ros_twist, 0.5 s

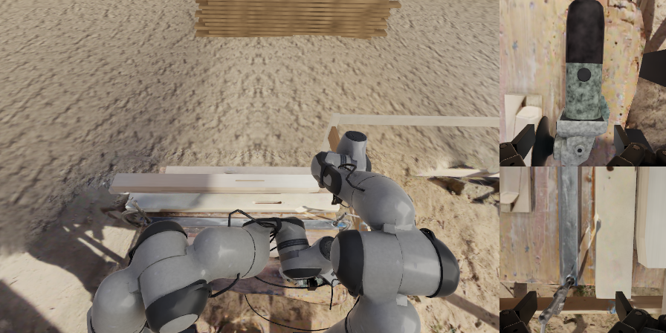R 558 -374 213, -1 0 -100, 100 2 -1, 88. L 269 -252 111, 12 0 -99, -99 -2 -12, 88. Camera -53 -33 1150, 63 1 -78, 3 -100 1

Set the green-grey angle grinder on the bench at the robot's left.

right_twist: {linear: {x: 0.000, y: 0.000, z: 0.000}, angular: {x: 0.00, y: 0.00, z: 0.00}}
right_gripper: {position: 0.088}
left_twist: {linear: {x: -0.014, y: -0.026, z: -0.004}, angular: {x: 0.00, y: 0.00, z: 0.00}}
left_gripper: {position: 0.088}
